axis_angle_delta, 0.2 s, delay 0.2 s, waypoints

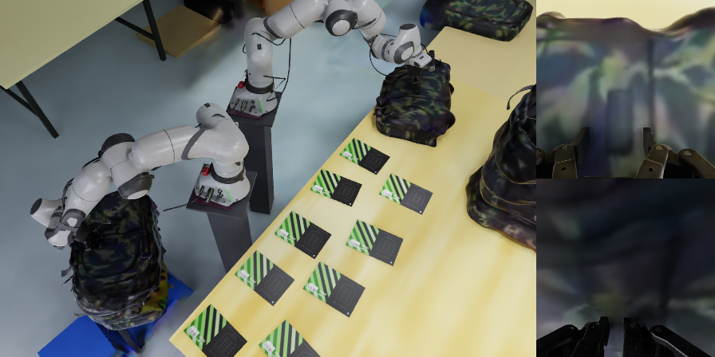R -527 -529 -38, 35 10 -93, -38 92 -4, 16. L 722 540 122, 36 -5 -93, -1 -100 5, 59. Camera 411 -1104 1517, -17 56 -81, 97 24 -4

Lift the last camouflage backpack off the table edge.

right position: -1.2 -0.2 -2.5; rotation: 0.78 -0.63 0.01 4.9; gripper: 0.5
left position: 1.2 0.9 -3.0; rotation: 0.90 -0.30 -0.30 2.6; gripper: 5.9
